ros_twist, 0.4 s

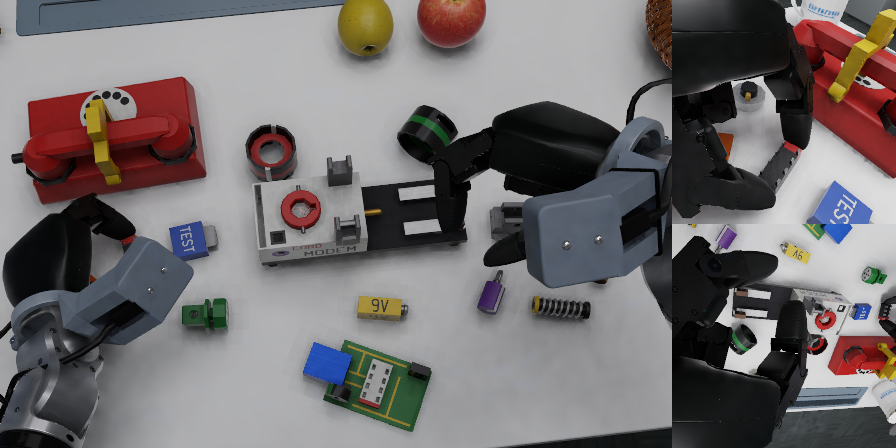R 246 -89 188, -38 42 -83, 72 70 2, 28, tips 4 66 127, 3 101 122, -41 42 60. L 311 203 21, 24 -46 -85, -96 -25 -13, 35, tips 4 -63 119, 0 -111 126, -40 -49 61. Camera 54 30 776, 34 -3 -94, -8 -100 0

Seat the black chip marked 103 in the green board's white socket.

right_twist: {linear: {x: 0.072, y: 0.060, z: -0.017}, angular: {x: 0.12, y: 0.63, z: -0.08}}
right_gripper: {position: 0.034}
right_thumb: {thumb_x: 0.000, thumb_y: 0.000, thumb_z: 0.000}
right_index: {index_x: 0.000, index_y: 0.000, index_z: 0.000}
right_middle: {middle_x: 0.000, middle_y: 0.000, middle_z: 0.000}
left_twist: {linear: {x: -0.007, y: -0.060, z: 0.061}, angular: {x: -0.32, y: -0.53, z: -0.20}}
left_gripper: {position: 0.020}
left_thumb: {thumb_x: 0.000, thumb_y: 0.000, thumb_z: 0.000}
left_index: {index_x: 0.000, index_y: 0.000, index_z: 0.000}
left_middle: {middle_x: 0.000, middle_y: 0.000, middle_z: 0.000}
